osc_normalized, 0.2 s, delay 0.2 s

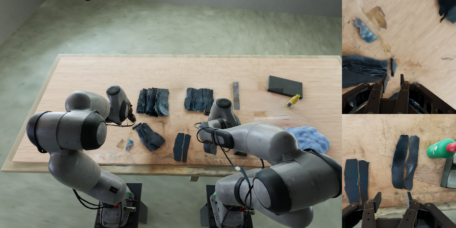R 313 -221 144, 0 1 -100, -11 -99 0, 58. L 453 271 110, 12 -4 -99, 74 67 6, 32. Camera -174 -15 1178, 53 2 -85, 2 -100 -1

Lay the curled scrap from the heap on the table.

[0.000, 0.000, 0.000, 0.000, 0.000, 0.000, -0.29, -0.002, 0.004, -0.024, 0.000, 0.004, 0.000, 0.29]
